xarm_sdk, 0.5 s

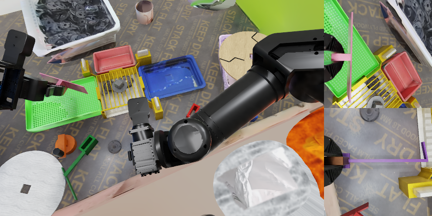R 333 0 59, 19 -4 -98, -15 -99 1, 14. L 603 202 134, 39 -32 -87, -63 -77 1, 12. Camera 169 21 705, 41 -15 -90, -34 -94 0
right.set_servo_cartesian([332.6, -0.2, 58.8, 179.3, -10.9, -8.7])
right.set_gripper_position(127)
left.set_servo_cartesian([602.5, 201.7, 133.9, 179.7, -30.1, -39.2])
left.set_gripper_position(108)

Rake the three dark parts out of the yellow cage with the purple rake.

right.set_servo_cartesian([417.9, -11.1, 60.0, 179.6, -11.1, -9.2])
right.set_gripper_position(0)
left.set_servo_cartesian([602.4, 201.6, 133.8, 179.6, -30.1, -39.1])
left.set_gripper_position(0)
